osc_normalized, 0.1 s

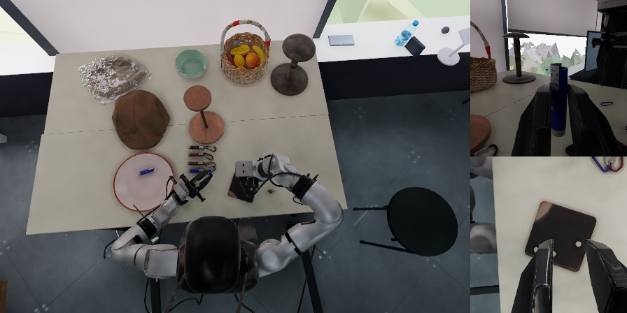R 252 -88 134, -2 50 -86, 100 1 -2, 24. L 260 40 150, 60 -76 25, -79 -62 1, 12. Camera 62 -43 989, 30 -1 -95, -1 -100 1

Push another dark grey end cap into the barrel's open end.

[-0.027, -0.117, -0.084, 0.000, 0.001, -0.047, 0.36, 0.000, 0.000, 0.000, 0.000, 0.000, 0.000, 1.00]
